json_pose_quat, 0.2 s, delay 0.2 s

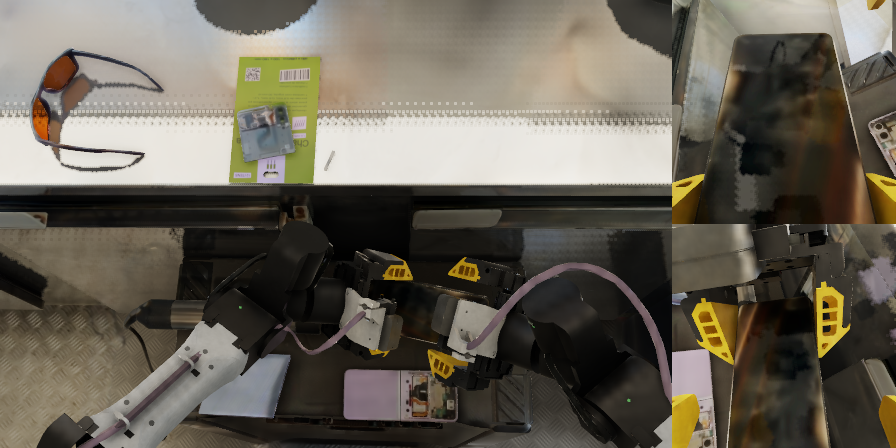R 220 -61 228, 39 74 -55, 92 -25 31, 93. L 245 1 168, 6 -86 -50, -88 20 -44, 74. Camera 32 11 1111, 33 7 -94, 2 -100 -7
{"right": {"position": [0.220, -0.061, 0.228], "rotation": [0.164, -0.656, -0.589, -0.443], "gripper": 0.093}, "left": {"position": [0.245, 0.001, 0.168], "rotation": [0.232, 0.455, -0.738, 0.441], "gripper": 0.074}}

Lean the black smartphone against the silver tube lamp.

{"right": {"position": [0.234, -0.071, 0.233], "rotation": [0.295, -0.710, -0.538, -0.346]}, "left": {"position": [0.242, 0.008, 0.163], "rotation": [0.163, 0.399, -0.750, 0.501], "gripper": 0.063}}
